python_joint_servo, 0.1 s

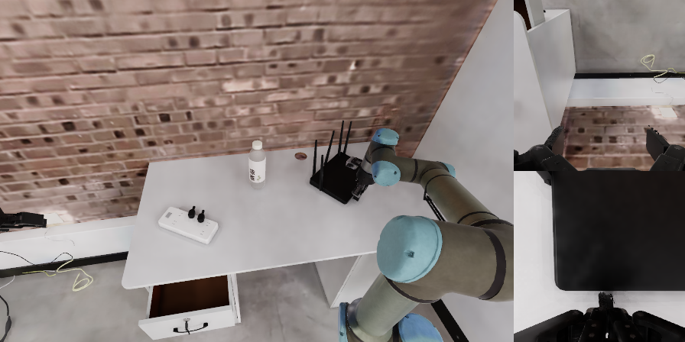R joints 67 -90 108 -110 -88 120, 498 -534 19, 4 2 -100, 60 -80 0, 1. L joints 71 -126 111 -103 -82 -15, 376 529 241, 48 -2 -88, 2 100 -1, 88. Camera -117 -16 817, 72 -12 -69, -16 -99 0
right.servo_j([1.161, -1.565, 1.879, -1.915, -1.533, 2.102])
right.gripper.move(0.001)
left.servo_j([1.247, -2.207, 1.937, -1.798, -1.438, -0.255])
left.gripper.move(0.088)

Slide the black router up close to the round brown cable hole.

right.servo_j([1.128, -1.515, 1.814, -1.803, -1.477, 2.062])
right.gripper.move(0.000)
